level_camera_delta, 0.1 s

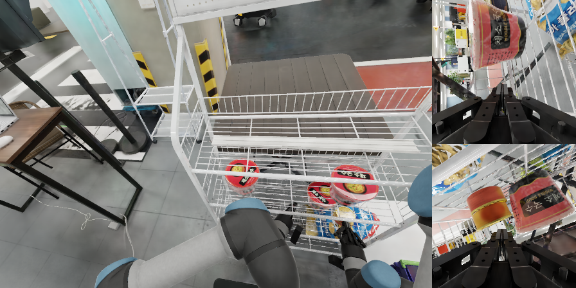R 399 925 241, 28 28 92, -83 -40 38, 2. L 214 939 345, 61 37 71, -21 93 -30, 1. Camera 1400, -14 75 64, 98 19 0

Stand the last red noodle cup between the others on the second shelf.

R505500517500500500499 L511500513500500500499
